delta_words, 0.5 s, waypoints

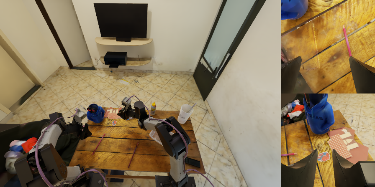R -156 674 477, -91 13 39, 40 6 92, 26. L -370 722 363, 48 68 55, 82 -13 -55, 86. Camera 832, 0 71 71, 100 0 0

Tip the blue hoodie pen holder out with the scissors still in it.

R left 138 up 20 away 21 tipaway 2 ccw 17 tipleft 5 close 1 L left 41 down 22 away 77 tipaway 25 cw 7 tipright 12 open 1
